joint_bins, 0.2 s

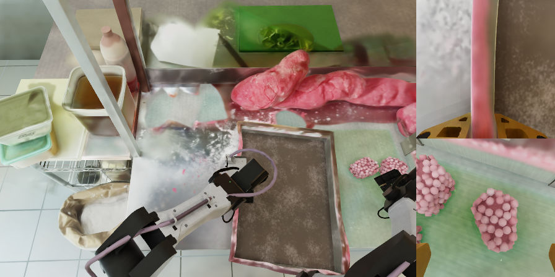R joints -47 93 54 -15 15 18, 246 -552 84, 21 -59 -78, -94 -35 0, 94. L joints -50 109 73 -33 -8 -45, 289 -80 43, 34 -17 -93, -9 -99 14, 14. Camera 58 7 851, 45 0 -89, -1 -100 -1

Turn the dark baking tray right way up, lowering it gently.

128 128 128 128 128 128 255 128 129 121 137 129 127 0
